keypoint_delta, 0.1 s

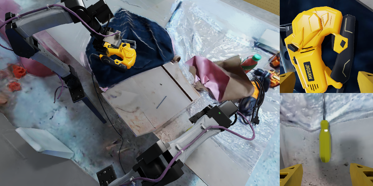R 288 675 159, 17 98 13, 54 2 -84, 54. L -152 544 549, 32 93 15, -37 27 -89, 72. Camera 776, 0 89 45, 100 0 0

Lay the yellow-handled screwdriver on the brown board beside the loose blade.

R502509508494503488489501495 L484507491478500478486516488
